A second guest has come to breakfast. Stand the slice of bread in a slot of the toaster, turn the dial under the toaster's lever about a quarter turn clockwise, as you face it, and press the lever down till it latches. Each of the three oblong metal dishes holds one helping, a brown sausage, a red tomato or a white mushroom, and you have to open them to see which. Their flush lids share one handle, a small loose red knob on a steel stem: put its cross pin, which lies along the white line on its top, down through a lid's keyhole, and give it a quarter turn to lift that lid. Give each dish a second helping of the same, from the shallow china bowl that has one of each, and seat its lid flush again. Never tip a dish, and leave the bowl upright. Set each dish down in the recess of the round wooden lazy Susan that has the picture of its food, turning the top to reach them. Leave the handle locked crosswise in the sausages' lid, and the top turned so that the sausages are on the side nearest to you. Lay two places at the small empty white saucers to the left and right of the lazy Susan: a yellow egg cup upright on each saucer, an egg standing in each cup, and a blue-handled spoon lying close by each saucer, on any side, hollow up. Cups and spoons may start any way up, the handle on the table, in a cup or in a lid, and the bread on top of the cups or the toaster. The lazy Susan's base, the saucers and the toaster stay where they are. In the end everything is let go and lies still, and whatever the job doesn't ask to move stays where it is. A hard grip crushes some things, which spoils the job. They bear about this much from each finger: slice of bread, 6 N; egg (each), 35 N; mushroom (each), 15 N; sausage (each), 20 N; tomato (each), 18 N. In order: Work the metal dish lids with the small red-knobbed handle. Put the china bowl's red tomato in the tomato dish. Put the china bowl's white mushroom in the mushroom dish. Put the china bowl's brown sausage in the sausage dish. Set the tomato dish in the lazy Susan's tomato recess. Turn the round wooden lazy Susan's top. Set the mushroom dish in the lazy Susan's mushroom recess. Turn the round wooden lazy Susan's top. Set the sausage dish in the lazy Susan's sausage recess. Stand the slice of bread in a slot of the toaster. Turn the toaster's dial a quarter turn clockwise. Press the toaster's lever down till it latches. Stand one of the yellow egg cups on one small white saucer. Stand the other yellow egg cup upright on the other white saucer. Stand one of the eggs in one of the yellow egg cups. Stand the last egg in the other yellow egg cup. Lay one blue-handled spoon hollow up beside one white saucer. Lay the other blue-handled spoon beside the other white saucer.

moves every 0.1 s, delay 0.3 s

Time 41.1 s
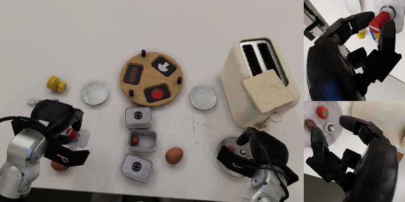C563 R564656292478597512529495596036e572635227 L455644298499600495457495410018e431633241

R499506506502506498500e489512506
R499504504501504498500
R499501503501502498500
R499499502
R498498502
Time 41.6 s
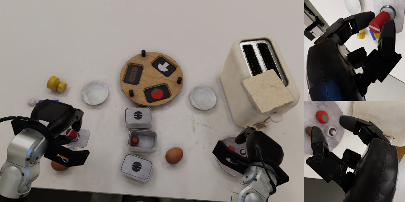C563 R564659294480597516539493592036e569639230 L455644298499600495457495410018e431633241

R498498502
R498498502
R499499501
hold
hold
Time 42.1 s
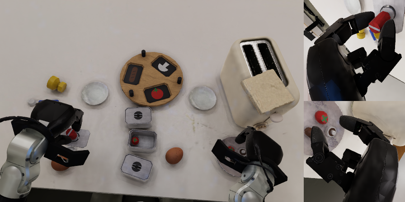C563 R564660294481597516540493591036e568640230 L455644298499600495457495410018e431633241

R498507501
R497514503
R497518503
R497519502
R497517501
R497516500
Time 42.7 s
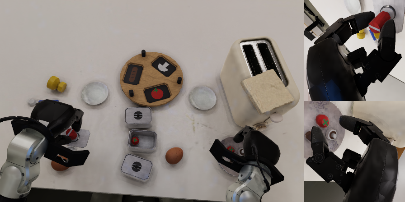C563 R563662296481597518540491591036e567641230 L455644298499600495457495410018e431633241

R498510499499499500495
R498506498499499501495
R498505497498500501489
R499505497498500501489
R499504498498500501489
